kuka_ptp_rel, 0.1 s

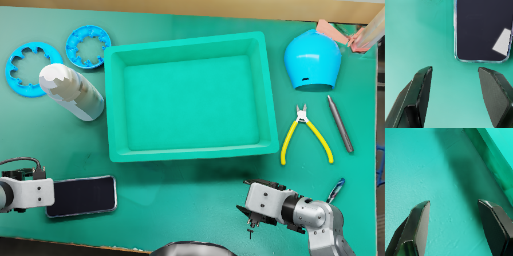R joints -6 -41 7 -51 3 50 62, 175 -72 87, 21 71 -68, 96 -27 1, 45. L joints 33 81 38 7 -4 -17 -71, 172 364 91, 20 -14 -97, -98 -9 -19, 45. Camera 156 2 865, 20 5 -98, 5 -100 -4

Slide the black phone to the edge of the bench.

R: PTP_REL {A1 -1.49, A2 0.04, A3 2.57, A4 0.18, A5 -0.80, A6 0.79, A7 -0.49}
R: GRIP(44.5)
L: PTP_REL {A1 -0.40, A2 0.82, A3 -1.21, A4 1.19, A5 0.76, A6 -1.70, A7 0.31}
L: GRIP(45.2)
